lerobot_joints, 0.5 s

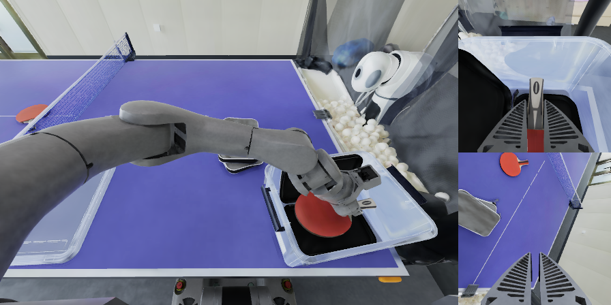R joints 79 -41 -103 -89 19 -16 63, 693 -65 580, 62 28 -73, 59 43 68, 14. L joints -17 -1 98 -96 -85 39 26, 308 -374 101, 13 -67 -73, -98 -18 0, 31. Base. Head 0 48. Camera 50 25 650, 66 -1 -75, -1 -100 0
{"right_j1.pos": 79.4, "right_j2.pos": -40.8, "right_j3.pos": -103.1, "right_j4.pos": -89.5, "right_j5.pos": 19.2, "right_j6.pos": -16.1, "right_j7.pos": 62.8, "right_grip.pos": 12, "left_j1.pos": -17.4, "left_j2.pos": -0.9, "left_j3.pos": 97.9, "left_j4.pos": -96.3, "left_j5.pos": -85.2, "left_j6.pos": 39.2, "left_j7.pos": 26.4, "left_grip.pos": 26, "forward.pos": 0.0, "left.pos": 0.0, "turn_left.pos": 0.0, "pan.pos": -0.1, "tilt.pos": 48.4}

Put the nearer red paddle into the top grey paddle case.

{"right_j1.pos": 79.4, "right_j2.pos": -40.8, "right_j3.pos": -103.1, "right_j4.pos": -89.5, "right_j5.pos": 19.2, "right_j6.pos": -16.1, "right_j7.pos": 62.8, "right_grip.pos": 11, "left_j1.pos": -14.8, "left_j2.pos": -1.0, "left_j3.pos": 98.3, "left_j4.pos": -94.6, "left_j5.pos": -82.5, "left_j6.pos": 38.8, "left_j7.pos": 24.9, "left_grip.pos": 0, "forward.pos": -0.1, "left.pos": -0.1, "turn_left.pos": 0.0, "pan.pos": 0.0, "tilt.pos": 48.3}
